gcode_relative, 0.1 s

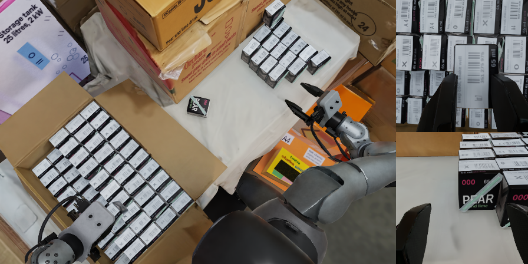R 111 -379 71, 97 -9 -24, -10 -100 -1, 57. L 269 142 187, -1 -49 -87, -99 9 -5, 23. Camera 155 -19 854, 12 -15 -98, -78 -63 0

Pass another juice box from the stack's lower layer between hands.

T1 G91 G1 X-4.2 Y-8.0 Z-2.8 A0.3 B0.5 C0.0 S57.9
T2 G91 G1 X-1.2 Y7.5 Z-0.9 A0.2 B0.6 C-0.2 S17.7
